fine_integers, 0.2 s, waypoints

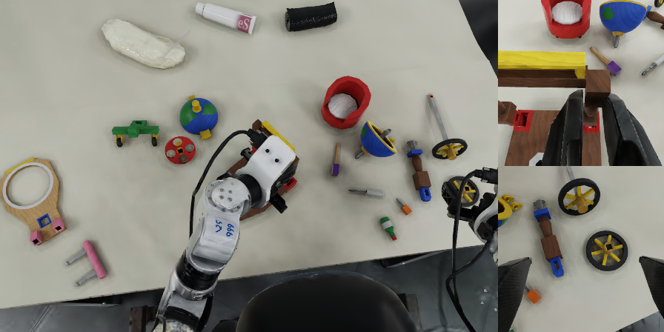R 230 -343 109, 69 -26 -68, -37 -93 -1, 82. L 316 -50 115, 50 -71 -50, -82 -57 0, 14. Camera 94 49 686, 37 -5 -93, -13 -99 0
23044,-34348,10894,27054,-5229,11942,8180,31562,-4973,11450,21128,-11026,12220,1367

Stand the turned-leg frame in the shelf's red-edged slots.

23045,-34337,10904,27054,-5235,11958,8180,31351,-5253,11100,21066,-10972,12230,0
